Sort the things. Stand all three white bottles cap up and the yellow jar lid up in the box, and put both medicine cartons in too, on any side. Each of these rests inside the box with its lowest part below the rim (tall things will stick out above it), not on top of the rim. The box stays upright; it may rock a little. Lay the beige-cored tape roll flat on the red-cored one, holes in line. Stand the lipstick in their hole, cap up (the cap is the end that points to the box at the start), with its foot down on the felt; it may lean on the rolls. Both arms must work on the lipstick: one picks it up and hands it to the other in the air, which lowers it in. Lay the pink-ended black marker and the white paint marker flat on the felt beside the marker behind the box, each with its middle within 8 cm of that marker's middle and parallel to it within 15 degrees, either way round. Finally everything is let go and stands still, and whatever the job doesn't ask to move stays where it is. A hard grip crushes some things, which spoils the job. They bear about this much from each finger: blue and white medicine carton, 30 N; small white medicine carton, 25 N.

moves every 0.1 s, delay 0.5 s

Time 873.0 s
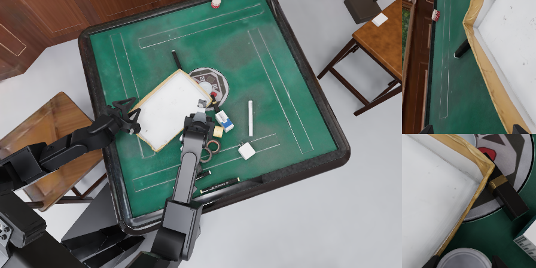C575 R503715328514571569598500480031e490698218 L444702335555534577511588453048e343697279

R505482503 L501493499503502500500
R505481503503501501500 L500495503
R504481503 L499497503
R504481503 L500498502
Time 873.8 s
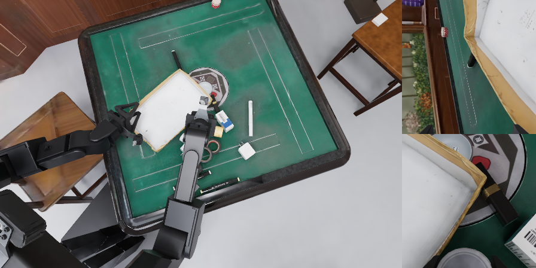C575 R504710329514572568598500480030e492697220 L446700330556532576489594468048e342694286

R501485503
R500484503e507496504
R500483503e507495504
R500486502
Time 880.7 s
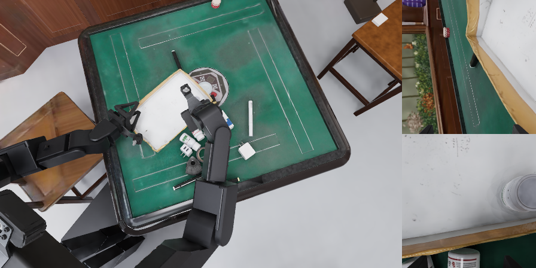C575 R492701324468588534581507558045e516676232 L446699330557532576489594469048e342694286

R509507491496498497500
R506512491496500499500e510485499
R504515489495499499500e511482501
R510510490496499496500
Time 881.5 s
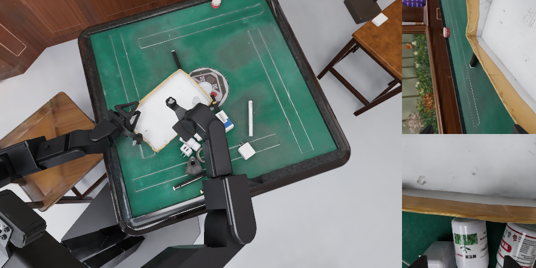C575 R486708311471596504565517574045e527661236 L446699330557532576489594469048e342694286

R510505498
R508507497e506486502
R507505497e506486501
R512499496
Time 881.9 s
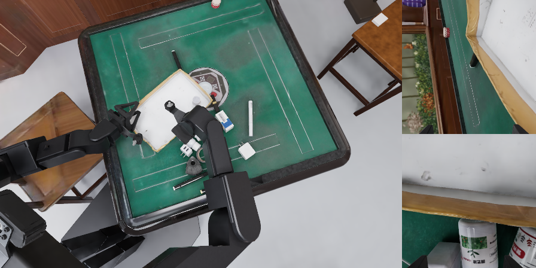C575 R485711310471596501564518574045e528657238 L446699330557532576489594469048e342694286

R511497499
R510497499
R510497499
R510497499
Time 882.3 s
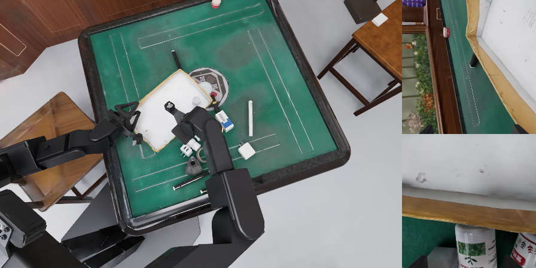C575 R484713310471596501564518574045e529653239 L446699330557532576489594469048e342694286

R508497499
R503498500
hold
hold
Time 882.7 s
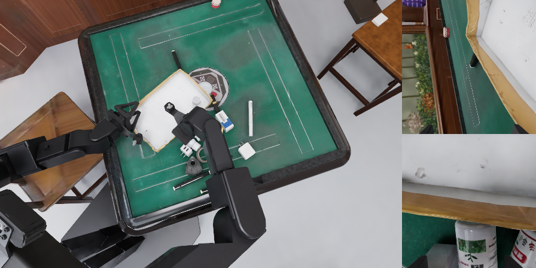C575 R485713309473596501565518574045e530652240 L446699330557532576489594469048e342694286

hold
R498510501
R495521501500501502500
R494525499
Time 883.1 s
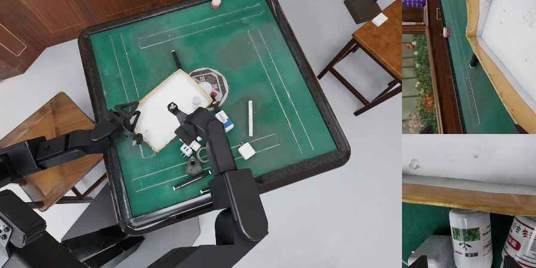C575 R487713309473596501566518573045e531651239 L446699330557532576489594469048e342694286

R490526497e493506506
R487520499e493503509
R489515500499497499500
R492511502
R492513500
R491512499
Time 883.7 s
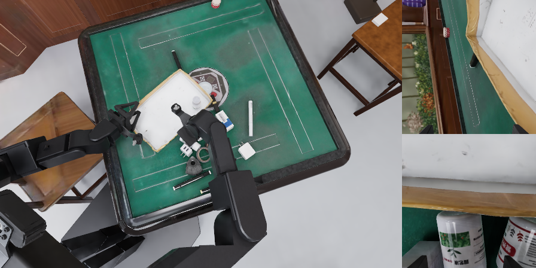C575 R488718309471596503568519571045e530653238 L446699330557532576489594469048e342694286

R489513498
R489512498
R490510499
R492508498
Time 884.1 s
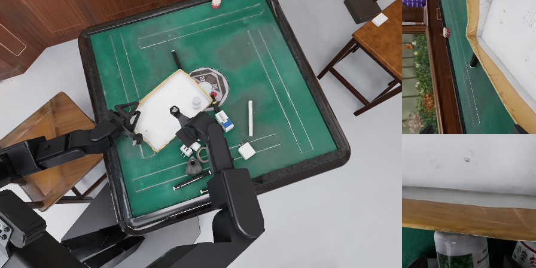C575 R487722310471596503567518572045e529653240 L446699330557532576489594469048e342694286

R492507498
R492507498499498500495
R492507498499498500495
R492507498499499500492
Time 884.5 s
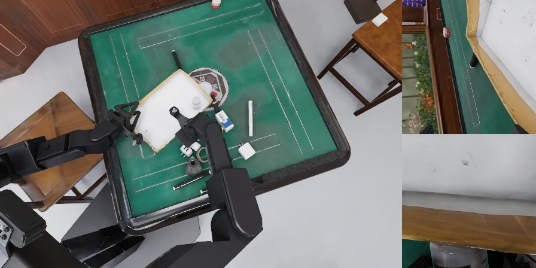C575 R486724310471596503567519572045e528654241 L446699330557532576489594469048e342694286

R493505498499499500492
R496502499500499500492
R498501500500499500492
R499501500500500500495
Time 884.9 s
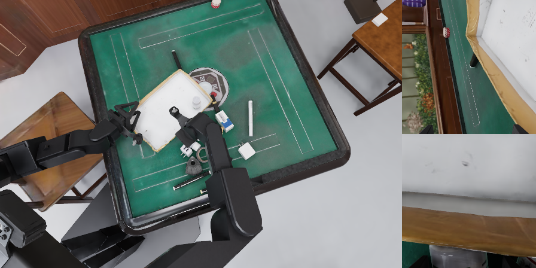C575 R486725310471596502567519572042e528654241 L446699330557532576489594469048e342694286

R499501500500500500495
R502494502500500500506
R504487504501501499500
R506485505
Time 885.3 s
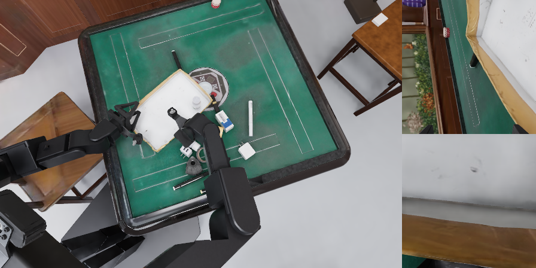C575 R484726309471596501566519572036e527655241 L446699330557532576489594469048e342694286

R509484504
R506482504
R505482504
R505481504
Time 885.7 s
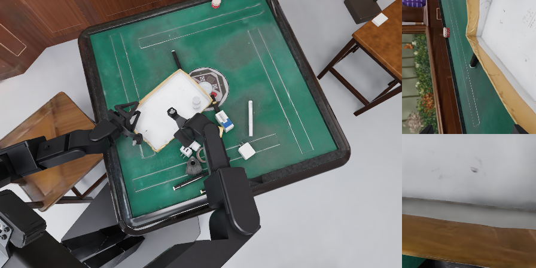C575 R485726309471596501567519572035e527655241 L446699330557532576489594469048e342694286

R507481504e509484499
R508479504e509482499
R510480503
R507482501
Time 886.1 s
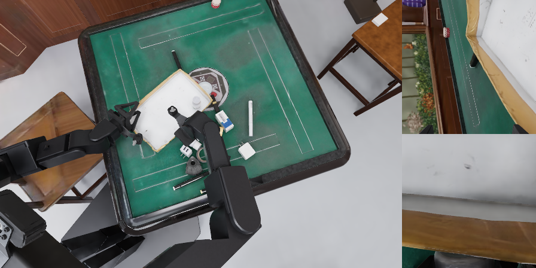C575 R485724310473596501567519572035e527654242 L446699330557532576489594469048e342694286

R506482501
R507479502
R508477503
R507482502e508484498
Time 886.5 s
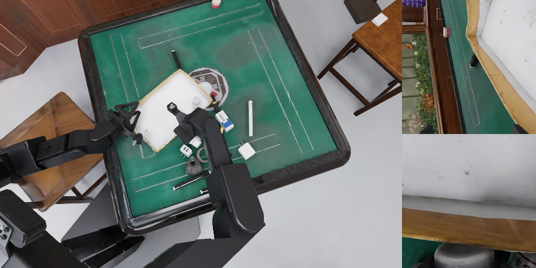C575 R486719311472596502567518572035e528650243 L446699330557532576489594469048e342694286

R506487502e507487498
R507491500
R505493499
R505494498
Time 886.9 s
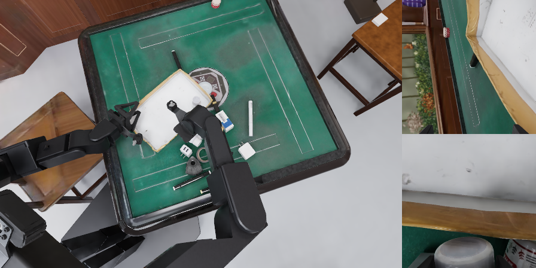C575 R486715312472596501567519572035e529648243 L446699330557532576489594469048e342694286

R505494499
R505494500
R502495501
R500497501
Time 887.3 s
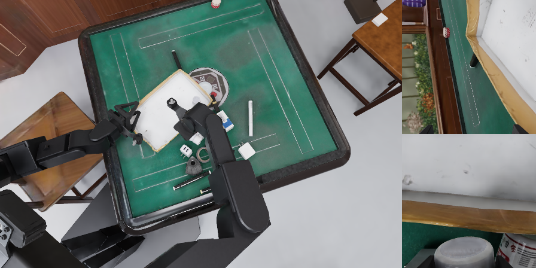C575 R486713313472596502567518572035e530645244 L446699330557532576489594469048e342694286

hold
hold
hold
R502496502500506499500
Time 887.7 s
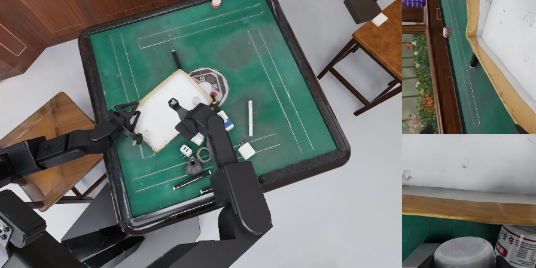C575 R487712312472596502567518572035e531645243 L446699330557532576489594469048e342694286

R502492505501512497500
R499492504502514496500
R495495502502515496500
R491496502502514496500e501499499
R489496502502514497500e499498503
R491495502501513495500
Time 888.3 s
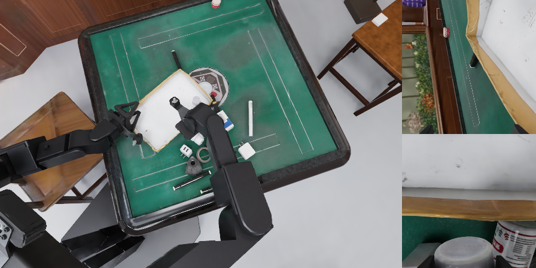C575 R489711313474597504573517567035e531644242 L446699330557532576489594469048e342694286

R492492504502513495500
R493492505503514495500
R490492505502514496500
R487494505502513496500e492495516
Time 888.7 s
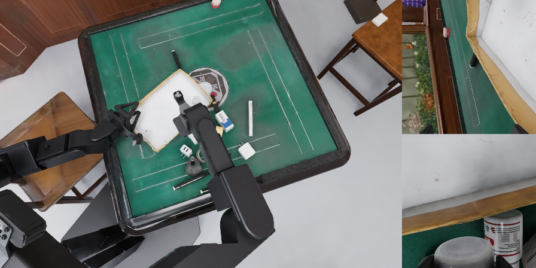C575 R488708315482598512588511545035e532645241 L446699330557532576489594469048e342694286

R485495506502513496500e490493519
R490492506501512494500
R492487510503513494500
R493489511503514494500
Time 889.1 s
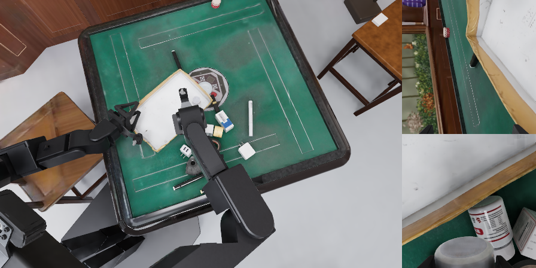C575 R491706316494599516598503520035e532644242 L446699330557532576489594469048e342694286

R493491509503514494500e485486525
R494491509502513495500e486481524
R497486508501511495500
R496491507501506497500
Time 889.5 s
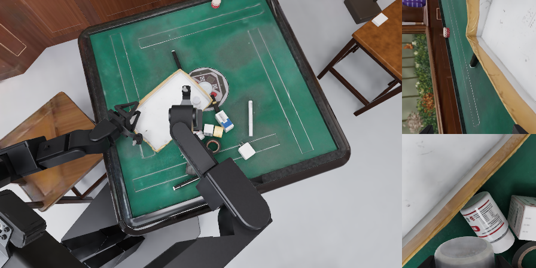C575 R491703317505598518600496495035e529642247 L446699330557532576489594469048e342694286

R494499505
R495503502
R495502503
R495502503
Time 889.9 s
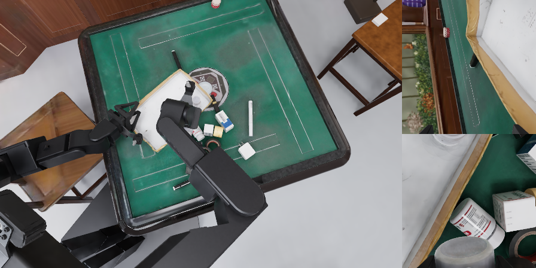C575 R492699320518597518595488471035e526638253 L446699330557532576489594469048e342694286

R495502503
R497502502
R499502501
hold
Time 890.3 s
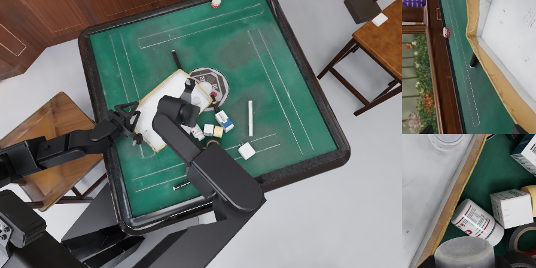C575 R491697320519597518594487468035e524636255 L446699330557532576489594469048e342694286

hold
hold
hold
hold
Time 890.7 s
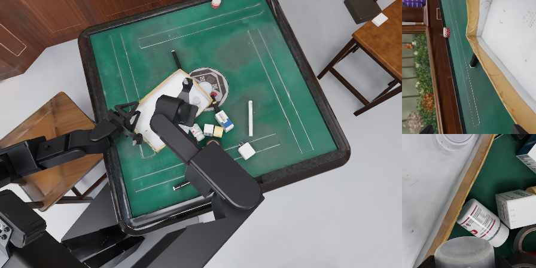C575 R490697321519597518594487469035e524636256 L446699330557532576489594469048e342694286

hold
L509497489502501503500
L519494478505503506500
L521491479503504502500
L523488475503505503500
L522489472507505509500
L522487474505506504500
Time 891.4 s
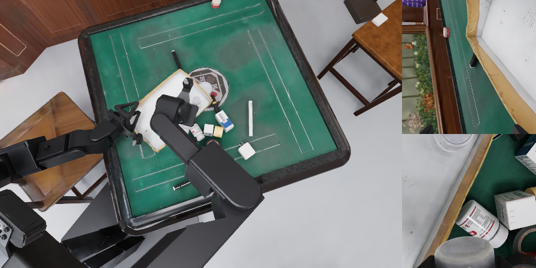C575 R490697321519596518594487469035e524636256 L446700330556532577487594470048e343694287

L523485473505506503500
L521489472509505509500
L523488474505506504500
L523486473504506504500
